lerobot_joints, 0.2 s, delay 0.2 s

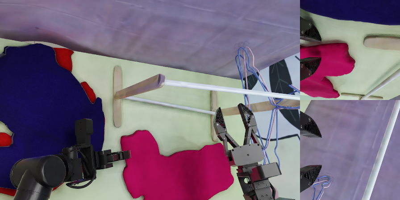R joints 42 -33 1 -138 -5 11 -13, 400 -228 332, 97 16 -17, 21 -92 34, 55. L joints 1 19 -19 -83 73 59 2, 272 4 26, 12 -76 -64, 11 -63 77, 32. Camera 273 226 923, 21 -33 -92, 0 -94 34
{"right_j1.pos": 41.6, "right_j2.pos": -32.7, "right_j3.pos": 0.8, "right_j4.pos": -138.2, "right_j5.pos": -4.7, "right_j6.pos": 10.6, "right_j7.pos": -12.6, "right_grip.pos": 53, "left_j1.pos": 0.6, "left_j2.pos": 18.9, "left_j3.pos": -19.4, "left_j4.pos": -82.6, "left_j5.pos": 72.9, "left_j6.pos": 58.8, "left_j7.pos": 2.2, "left_grip.pos": 31}

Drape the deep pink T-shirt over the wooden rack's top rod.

{"right_j1.pos": 41.6, "right_j2.pos": -32.7, "right_j3.pos": 0.8, "right_j4.pos": -138.2, "right_j5.pos": -4.7, "right_j6.pos": 10.6, "right_j7.pos": -12.6, "right_grip.pos": 53, "left_j1.pos": 0.8, "left_j2.pos": 18.8, "left_j3.pos": -19.3, "left_j4.pos": -82.9, "left_j5.pos": 72.9, "left_j6.pos": 58.8, "left_j7.pos": 3.0, "left_grip.pos": 0}
